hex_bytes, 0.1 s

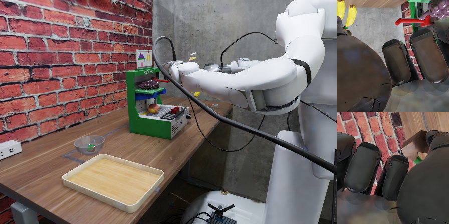R 225 193 1369, -34 67 66, 83 55 -13, 36, tips -21 -134 248, -19 -180 249, -3 -137 150, 18 -140 143, 34 -152 127. L 59 127 1004, 19 70 69, -64 -44 62, 75, tips -55 123 240, -56 212 239, -19 146 142, 0 150 131, 19 159 122. Camera 418, 0 28 96, 100 0 0

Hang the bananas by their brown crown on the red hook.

79C7B57A989482C7A1AA18008008008008008008008008008008008008008008008008008008008008002AB800800800800800800800800800800800800800800800
